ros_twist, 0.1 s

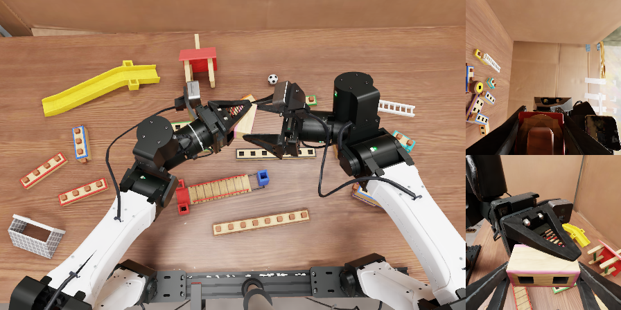R 295 -9 312, 23 94 -24, 97 -24 0, 63. L 323 6 307, 51 -86 -1, 1 0 100, 31. Camera 27 32 872, 34 0 -94, -2 -100 -1

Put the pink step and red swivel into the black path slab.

right_twist: {linear: {x: 0.000, y: 0.000, z: 0.000}, angular: {x: -0.01, y: 0.01, z: 0.04}}
right_gripper: {position: 0.023}
left_twist: {linear: {x: 0.012, y: 0.008, z: -0.001}, angular: {x: 0.03, y: 0.00, z: 0.05}}
left_gripper: {position: 0.000}
